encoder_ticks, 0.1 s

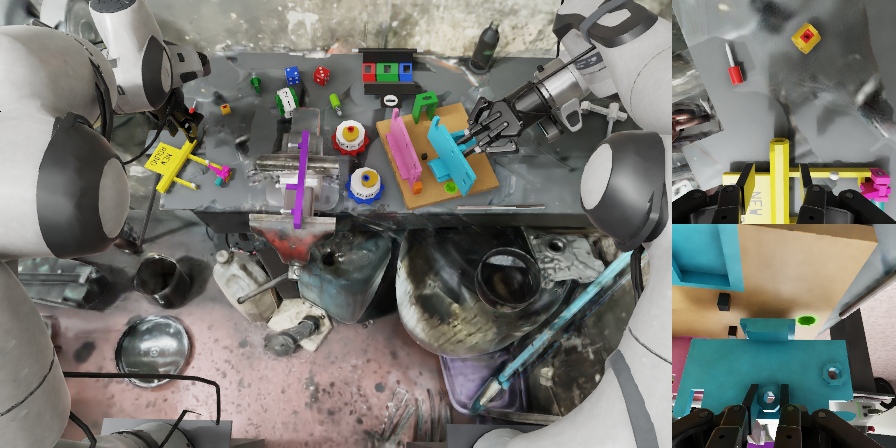R joints -10 48 -4 -83 44 88 35, 591 -258 107, -33 75 -57, -91 -41 -1, 21. L joints -8 34 11 -106 -9 139 30, 645 331 61, 0 -1 -100, -38 -92 0, 41. Camera 72 -2 922, 39 0 -92, 2 -100 1
1933,2591,2000,1107,2545,3049,2443,21,1963,2437,2169,846,1942,3626,2388,41

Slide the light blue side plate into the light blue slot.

1936,2600,1999,1111,2543,3058,2440,1,1963,2437,2169,846,1942,3626,2388,41
